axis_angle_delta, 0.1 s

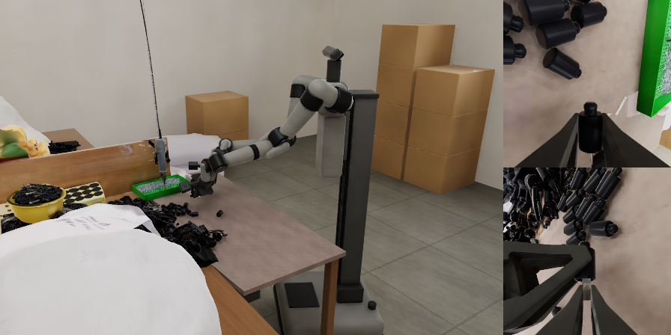R 601 68 66, 44 70 -55, 8 -65 -76, 6. L 629 95 56, 45 -49 -75, 40 -64 66, 19. Base. Camera 475 1868 822, -5 -94 -34, -100 5 0

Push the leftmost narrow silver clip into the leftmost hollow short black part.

right position: 0.5 0.4 -0.1; rotation: 0.07 -0.56 -0.83 3.1; gripper: 0.2
left gripper: 0.0
base: 0.0 0.0 0.0
